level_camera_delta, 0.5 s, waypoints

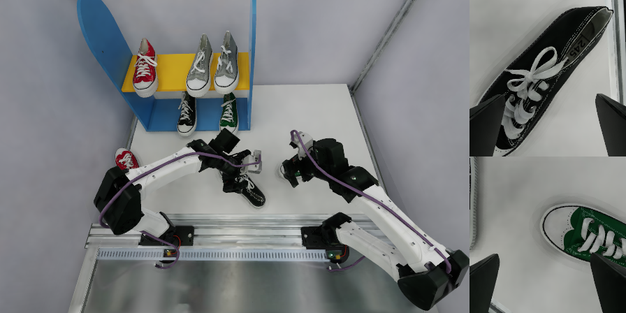R 197 709 325, -45 67 59, 79 0 61, 85. L 5 747 294, 66 75 -12, -11 -6 -99, 86. Camera 859, -2 88 47, 100 3 0

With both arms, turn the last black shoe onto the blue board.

R382519429516486515501 L508480516491576467501
